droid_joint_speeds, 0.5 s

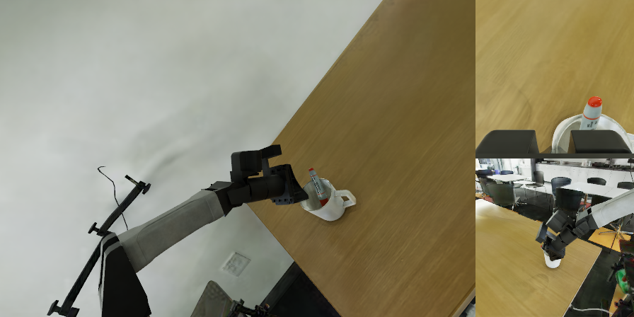R joints 4 132 97 -19 1 -9, 541 25 77, 59 2 -81, 18 -98 11, 5. Camera 372 -399 547, 28 84 -46, 46 -54 -71

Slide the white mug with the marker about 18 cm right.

[0.00, 0.03, -0.06, 0.10, -0.01, 0.00, 1.00]
